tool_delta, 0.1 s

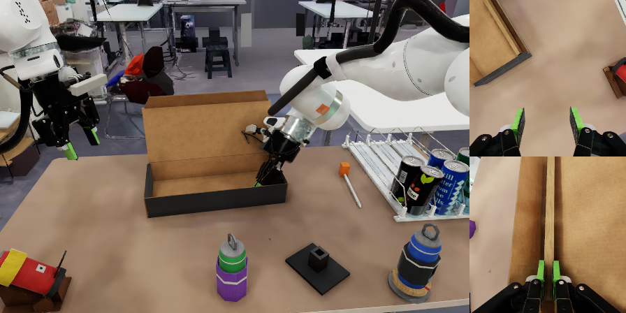R 56 540 709, -55 69 -47, -14 47 87, 13. L -331 361 630, 25 96 -10, -36 0 -93, 60. Camera 564, 0 52 86, 100 0 0

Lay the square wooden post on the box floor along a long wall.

R500500500500500500490 L500500500500500500501
